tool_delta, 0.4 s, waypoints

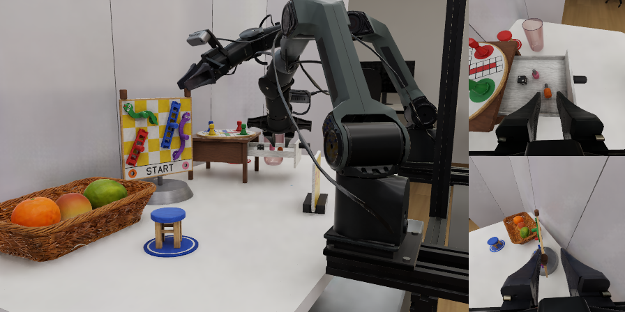R -119 15 1077, -75 48 -45, -52 -1 86, 35. L 124 169 1149, 13 72 68, 98 2 -21, 28. Camera 282, 0 18 98, 100 0 0

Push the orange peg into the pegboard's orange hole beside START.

R498491501500500500501 L496499508504500494501
